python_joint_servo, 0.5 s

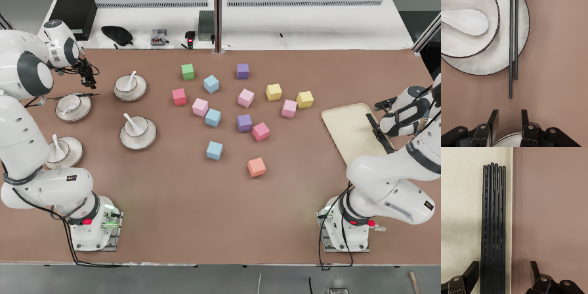R joints -44 22 3 -140 -45 169 -12, 402 -833 17, 5 -20 -98, 25 -95 21, 66. L joints 8 28 2 -106 -1 135 -88, 632 645 109, 0 -1 -100, 99 15 0, 29. Camera -242 -7 1119, 45 0 -89, 0 -100 0
right.servo_j([-0.762, 0.383, 0.050, -2.440, -0.786, 2.947, -0.202])
right.gripper.move(0.066)
left.servo_j([0.144, 0.481, 0.031, -1.855, -0.022, 2.357, -1.535])
left.gripper.move(0.029)

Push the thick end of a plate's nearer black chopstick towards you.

right.servo_j([-0.811, 0.287, 0.126, -2.491, -0.687, 2.894, -0.285])
left.servo_j([0.169, 0.563, 0.027, -1.861, -0.024, 2.446, -1.512])
left.gripper.move(0.030)
